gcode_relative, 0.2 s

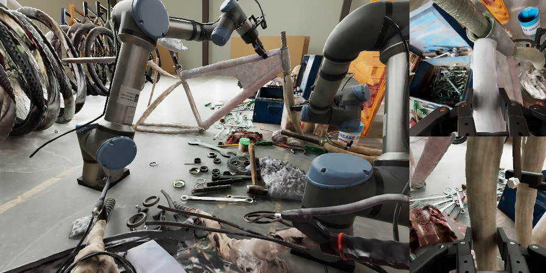R 669 -285 205, 49 78 -38, 87 -47 15, 33. L 682 -103 466, 58 -50 -64, -81 -32 -49, 34. Camera -500 -259 477, 85 36 -38, 38 -92 0

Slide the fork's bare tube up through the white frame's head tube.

T1 G91 G1 X0.0 Y0.0 Z0.0 A0.0 B0.0 C0.0 S0.0
T2 G91 G1 X0.2 Y0.4 Z-0.2 A0.0 B0.0 C0.0 S0.1
